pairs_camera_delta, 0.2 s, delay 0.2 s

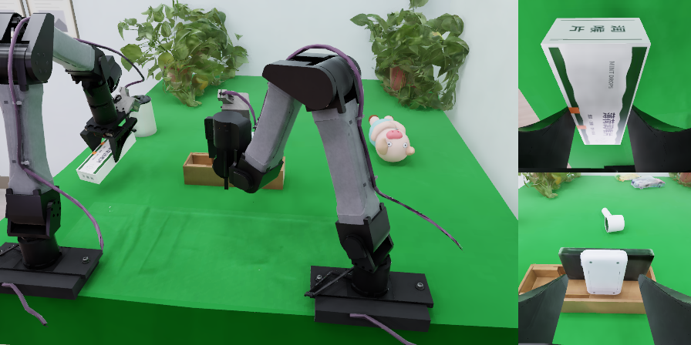R -43 -77 1044, 11 -50 86, 99 4 -10, 86. L -394 -49 1129, 3 72 69, 94 21 -26, 57. Camera 584, -1 -87 -49

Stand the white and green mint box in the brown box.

R: position x=+32 y=-24 z=-60 rotation rx=-2.2 ry=-1.3 rz=-3.5 grip=+1 | L: position x=+56 y=-32 z=-34 rotation rx=+17.6 ry=+0.7 rz=-6.5 grip=-41
